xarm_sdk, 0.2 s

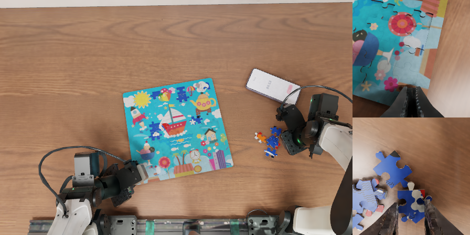R 257 -303 18, 19 2 -98, 42 -91 6, 26. L 138 157 20, 28 -60 -75, -90 -43 1, 0. Camera 27 30 890, 33 1 -95, 0 -100 -2
right.set_servo_cartesian([256.9, -303.0, 17.6, 176.5, -10.7, 25.3])
right.set_gripper_position(234)
left.set_servo_cartesian([137.8, 156.7, 20.2, 179.4, -41.2, -64.0])
left.set_gripper_position(0)

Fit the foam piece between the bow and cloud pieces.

right.set_servo_cartesian([263.8, -304.4, 31.7, 174.6, -13.4, 26.1])
right.set_gripper_position(200)
left.set_servo_cartesian([127.2, 161.4, 9.6, 177.6, -37.9, -62.4])
